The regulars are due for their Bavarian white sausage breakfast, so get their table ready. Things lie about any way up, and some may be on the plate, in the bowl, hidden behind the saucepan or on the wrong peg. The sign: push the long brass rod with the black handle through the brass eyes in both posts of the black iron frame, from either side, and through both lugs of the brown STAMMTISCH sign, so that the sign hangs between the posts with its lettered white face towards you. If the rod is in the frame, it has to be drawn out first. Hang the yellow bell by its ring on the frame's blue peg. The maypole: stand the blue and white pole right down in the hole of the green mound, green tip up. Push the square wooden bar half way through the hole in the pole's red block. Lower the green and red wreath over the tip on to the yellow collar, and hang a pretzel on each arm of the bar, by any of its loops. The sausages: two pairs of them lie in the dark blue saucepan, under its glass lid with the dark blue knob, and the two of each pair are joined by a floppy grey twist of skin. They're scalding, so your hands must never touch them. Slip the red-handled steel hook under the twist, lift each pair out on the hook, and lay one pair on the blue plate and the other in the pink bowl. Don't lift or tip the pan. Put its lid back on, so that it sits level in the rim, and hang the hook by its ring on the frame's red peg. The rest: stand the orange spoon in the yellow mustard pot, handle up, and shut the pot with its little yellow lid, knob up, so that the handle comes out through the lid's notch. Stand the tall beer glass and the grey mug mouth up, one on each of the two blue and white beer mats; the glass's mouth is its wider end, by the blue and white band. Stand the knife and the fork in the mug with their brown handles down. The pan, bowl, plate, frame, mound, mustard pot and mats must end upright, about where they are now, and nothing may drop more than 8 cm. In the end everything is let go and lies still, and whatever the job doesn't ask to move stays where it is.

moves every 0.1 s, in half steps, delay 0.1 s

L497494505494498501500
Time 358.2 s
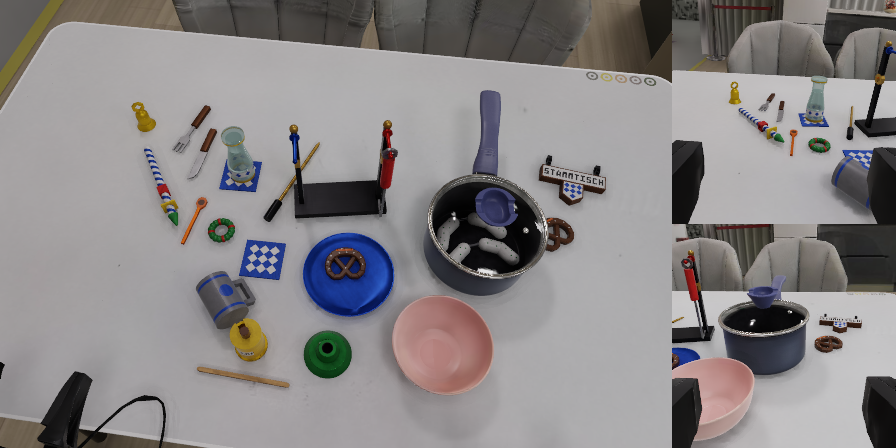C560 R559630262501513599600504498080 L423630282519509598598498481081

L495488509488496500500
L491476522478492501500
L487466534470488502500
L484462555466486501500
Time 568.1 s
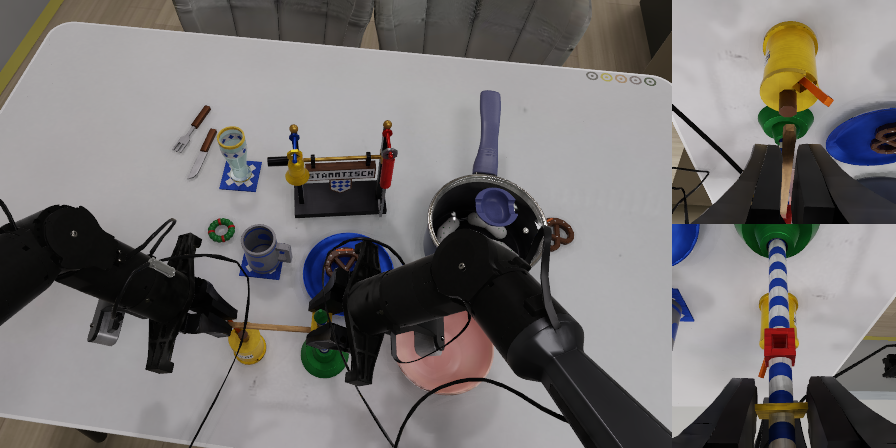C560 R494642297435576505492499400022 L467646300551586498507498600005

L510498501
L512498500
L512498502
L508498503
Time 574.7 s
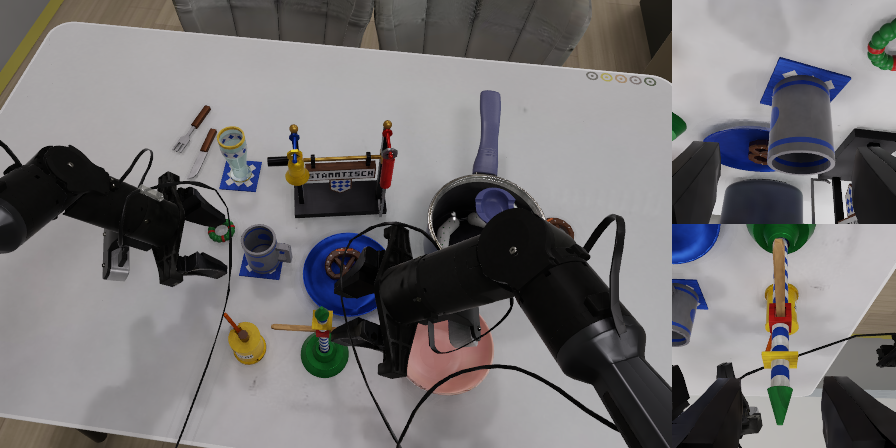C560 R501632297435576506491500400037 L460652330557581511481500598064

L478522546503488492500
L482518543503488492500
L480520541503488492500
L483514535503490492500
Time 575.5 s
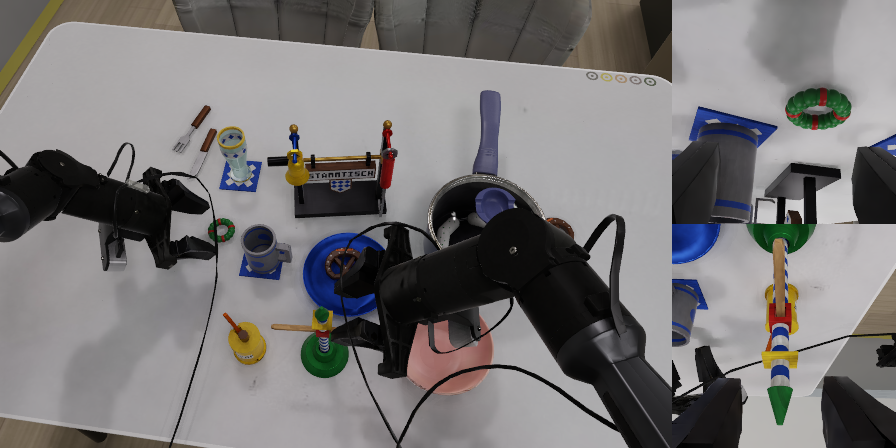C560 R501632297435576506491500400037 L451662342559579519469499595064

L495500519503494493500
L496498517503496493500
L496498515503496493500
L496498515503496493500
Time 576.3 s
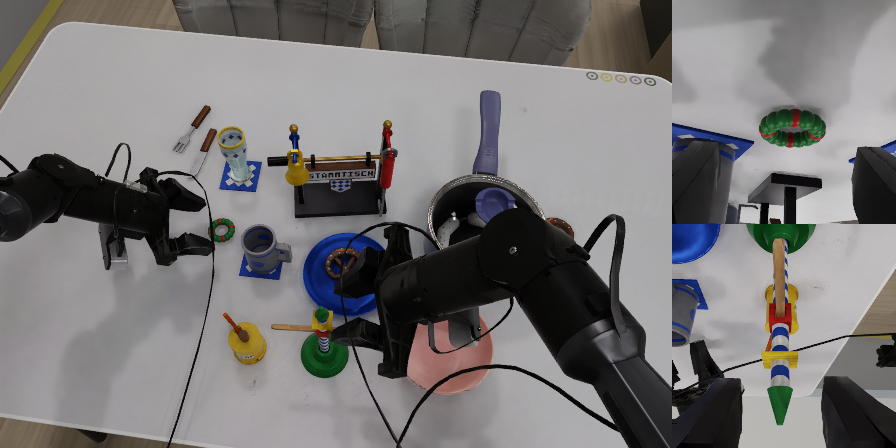C560 R501632297435576506491500400037 L450665345559578522466499594064

L503490504
L503490504
L503490504
L502492502
L502494500
L502496498
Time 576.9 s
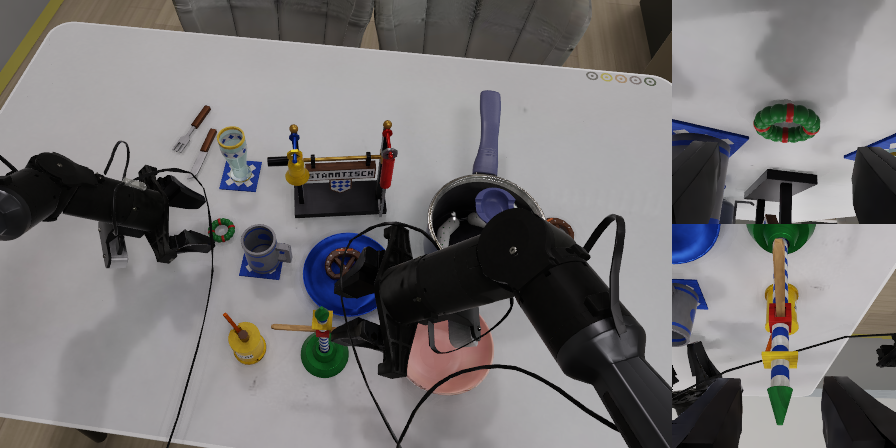C560 R501632297435576506491500400037 L450664346559577523465499594064

L502496498
hold
hold
hold
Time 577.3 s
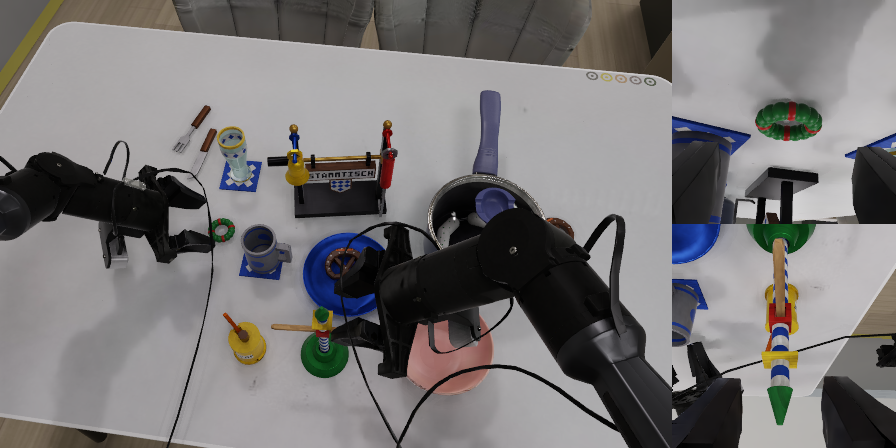C560 R501632297435576506491500400037 L450664346560577523465499594064

hold
L509510505
L518520510
L520526511
L522530509
L519528507
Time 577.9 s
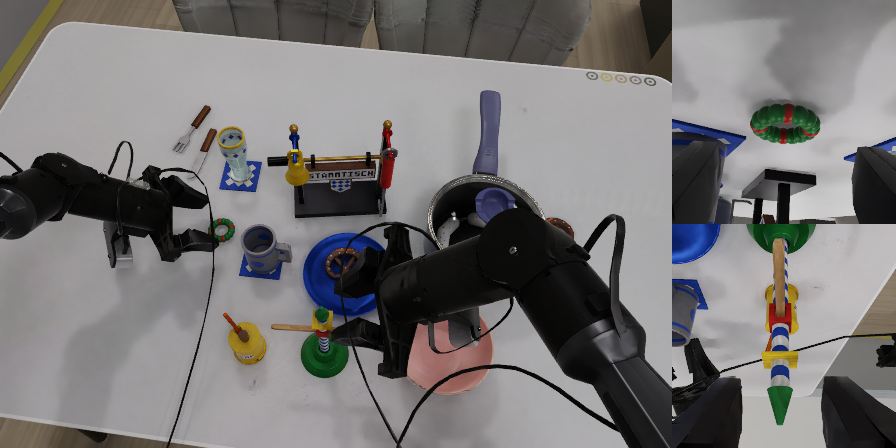C560 R501632297435576506491500400037 L451666347560576523464500593064

L519524507502500502500
L517522508
L517520508
L513516504
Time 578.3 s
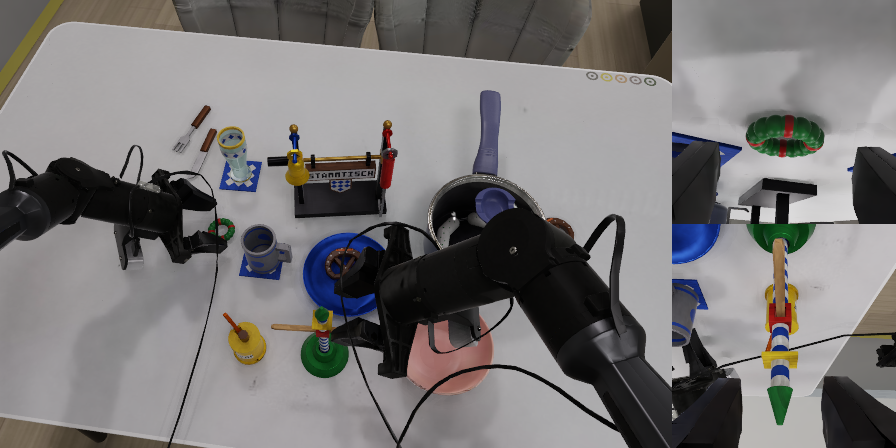C560 R501632297435576506491500400037 L453669348560576523464500593064

L510516502
L510516502
L510514502
L508512501
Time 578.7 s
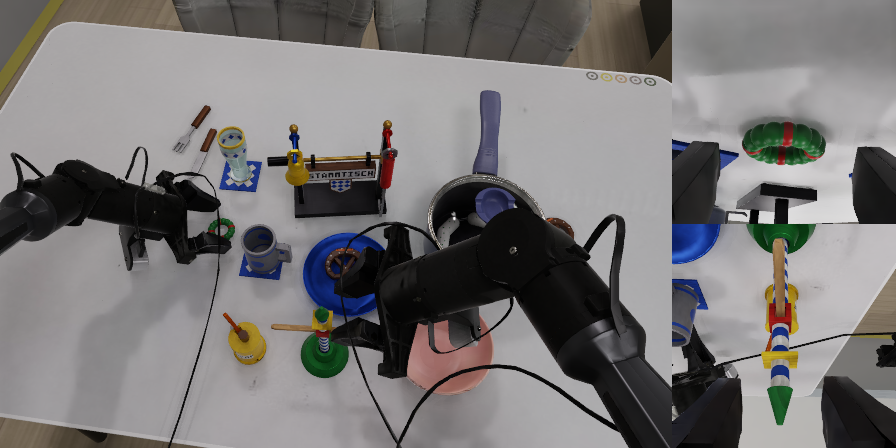C560 R501632297435576506491500400037 L454670348560576523463500593064

L506508501
L506506501
L506506501
L506508501
L504506499502502502460
L502504500500502500460
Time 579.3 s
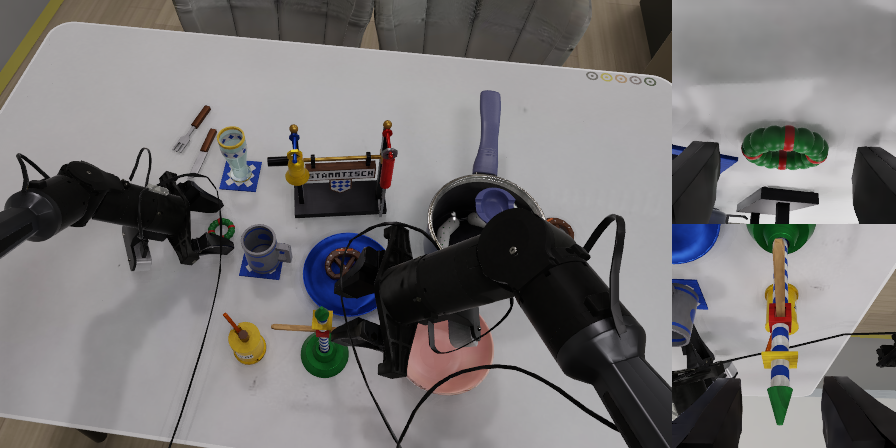C560 R501632297435576506491500400037 L455671349560576524464499593057

L500502500500500500460
L500502498500500500460
L500502498500500500460
L500502498500500500460
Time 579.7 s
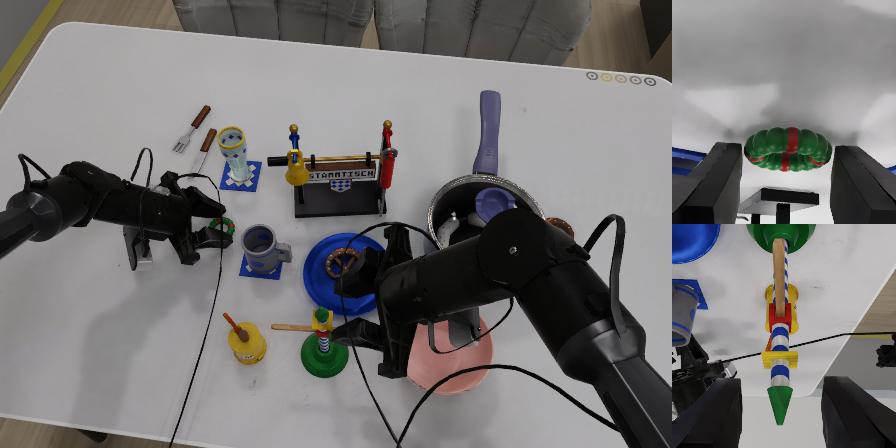C560 R501632297435576506491500400037 L455671349560576524464499593042

hold
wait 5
R506500501506498497500 L500476498
R515500504511496494500 L498450498
R527500506521492489500 L494424485500504500490
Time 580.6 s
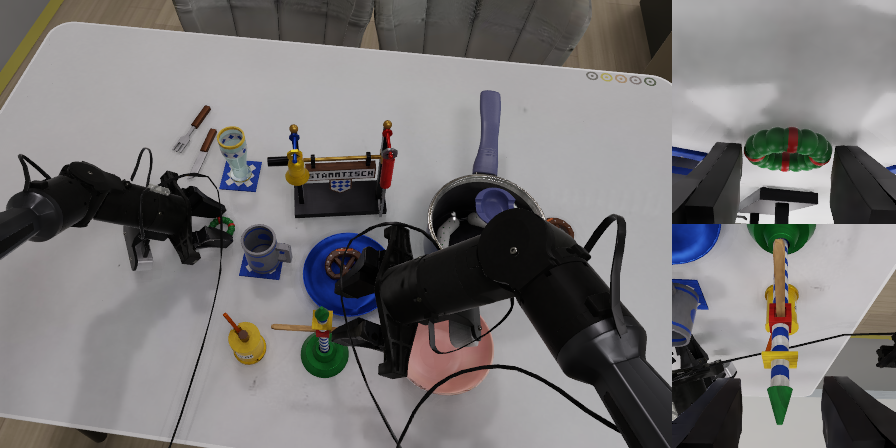C560 R502632297436576506492501400037 L455671349560576524464499593042

R536502509528490484500 L490408475500510500490
R530502510524490486500 L489422479502510500490
R530500514526492486500 L498428474500510502490
R535498515528492486500 L507426469502510502490
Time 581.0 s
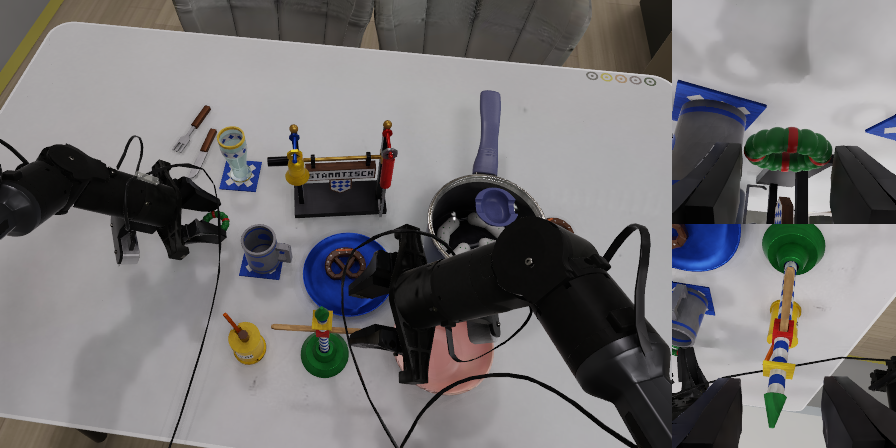C560 R506632297440579510499512401037 L455660345561576521468500595042

R539498515530490485500 L517420463502510502490
R541498516532490483500 L532426459502512500490
R543498516532490483500 L546436453500512500490
R543496518532490483500 L549444450498512500490
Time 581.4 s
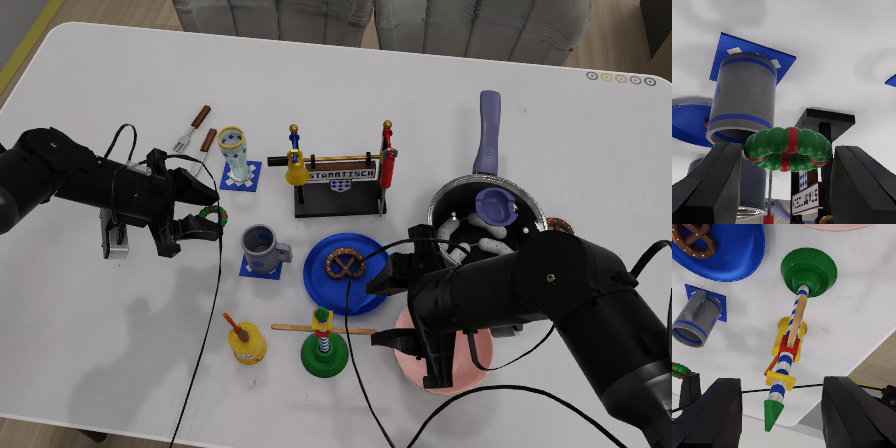C560 R511631297444581516505523403037 L458649340562576519473498596042

R543496518532490483500 L551446450498512500490
R541494520532490481500 L551448450498510500490
R541494520532490481500 L552450452500510500490
R539494520532492481500 L554450452500510500490
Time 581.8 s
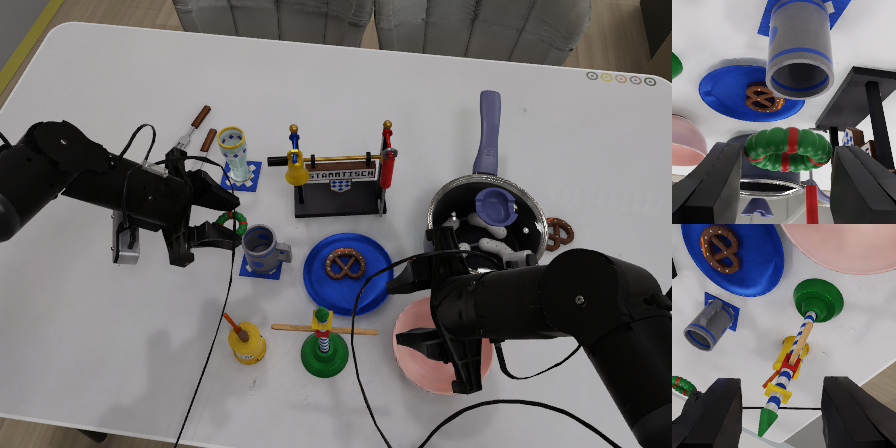C560 R518629297449583525515537408037 L468639331564576514481498598042

R537494521530492481500 L554452452500510500490
R536494523528494482500 L554452452502510500490
R532494524524494484500 L552450454502508500490
R526494524520496487500 L550448454504508499490
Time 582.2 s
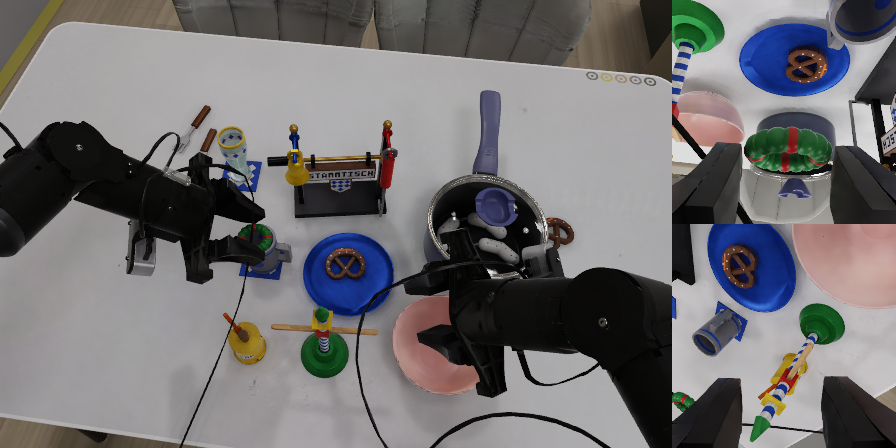C560 R523628298454583532523546414037 L477631322565576509488499599042

R524496523519496489500 L550446454504508497490
R517498522517498491500 L534460473504506497490
R515500522515500492500 L534462473504506499490
R513500522513500492500 L540460468504506499490
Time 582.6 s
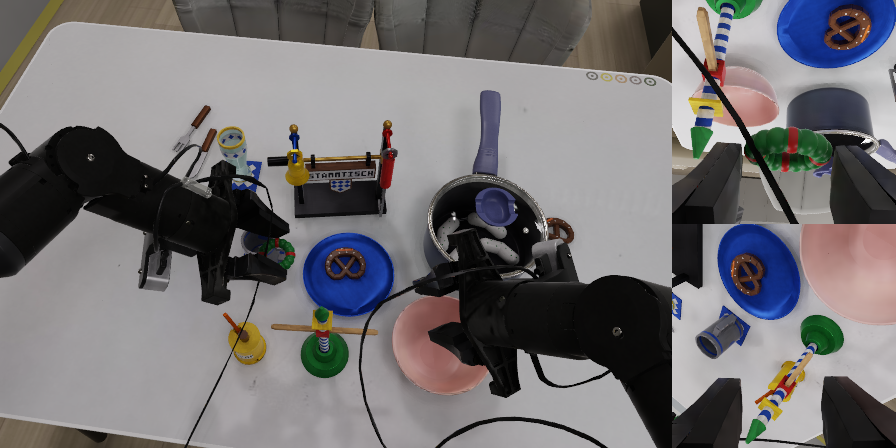C560 R525627298456582535528550418037 L485624313566575505494499600042

R514498524513500492500 L545458463504506499490
R511500523511502494500 L546464459504508497490
R511500523511502494500 L545474461502508500490
R509500523511502494500 L537482474
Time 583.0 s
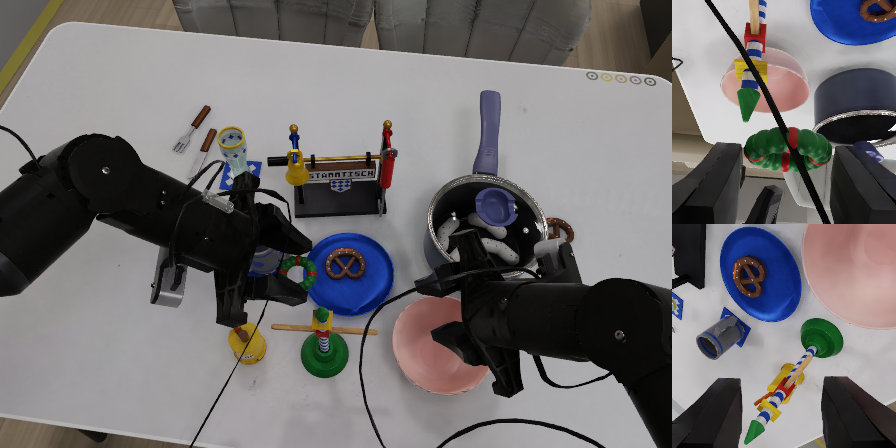C560 R526626298456582536529551419037 L492620305566575500501499600042

R509500523509502495500 L530490481502504500490
R507502519508502497500 L526494486502504500490
R504502512 L523496493
R503504508 L514504500
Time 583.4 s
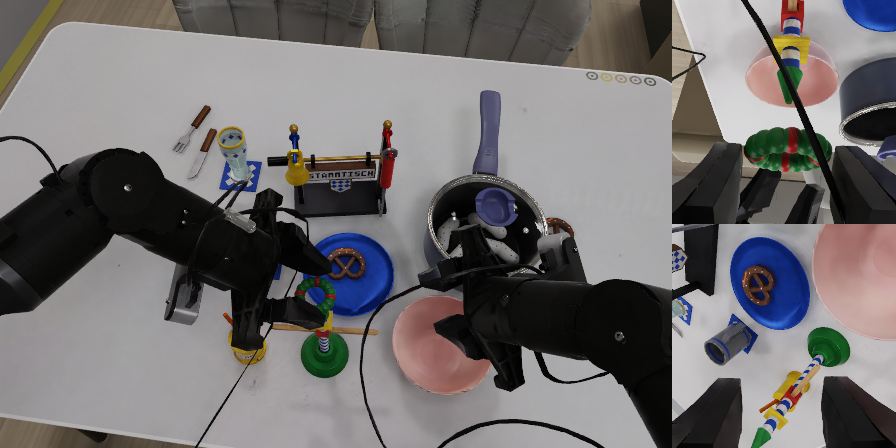C560 R527626300458582540529554421037 L496619299565576496506500600042

R503506504 L509510509
R500506502 L506516513
L506516515504496497490
L506512515
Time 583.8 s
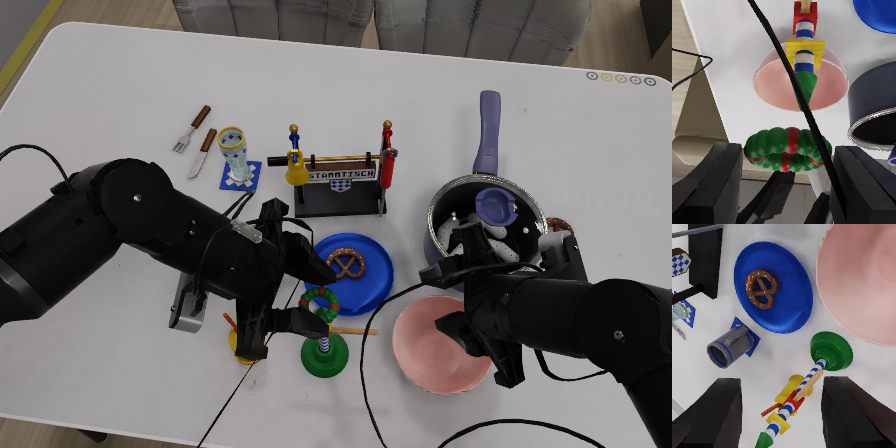C560 R527626301458581540529554421037 L497621297564576495507501600042

L506512515
L506512515
L506508515
L507504517
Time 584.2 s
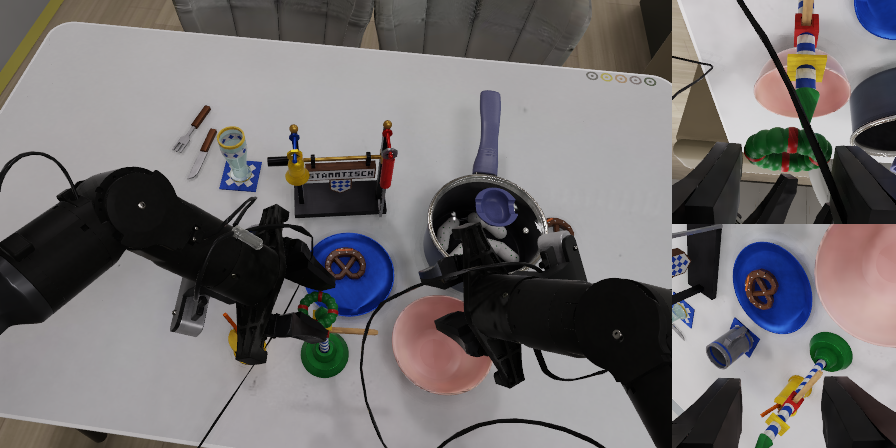C560 R527626301458581540529554421037 L496623297564577494508501600042

L507500517
L507498517
L507498517
L507498517
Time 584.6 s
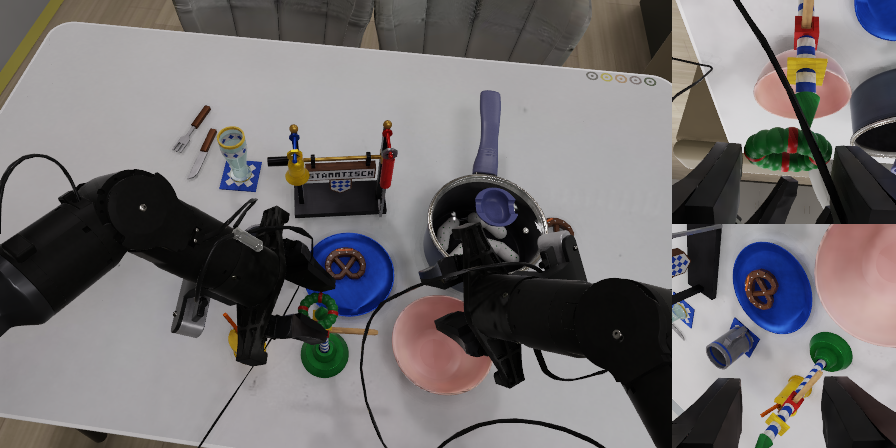C560 R527626301458581540529554421037 L497624297564576495508500600042

L506498513
L503500510
L503502506
L503502504
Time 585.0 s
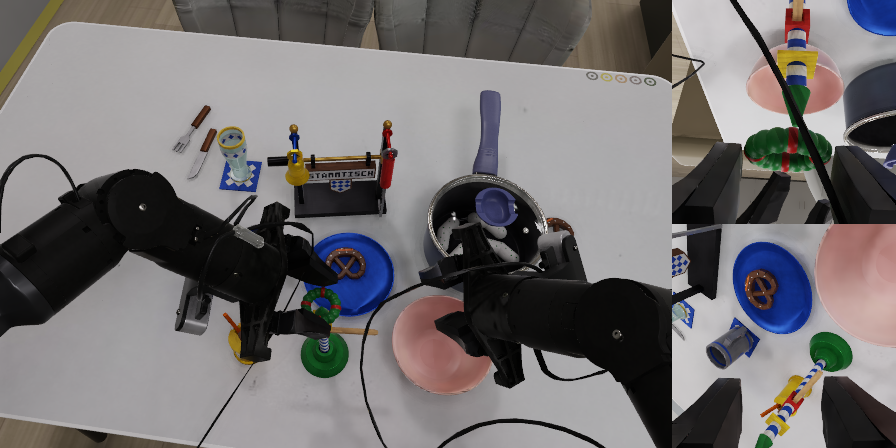C560 R527626301458582540529554421037 L497623298565576497506499600042

hold
hold
hold
hold
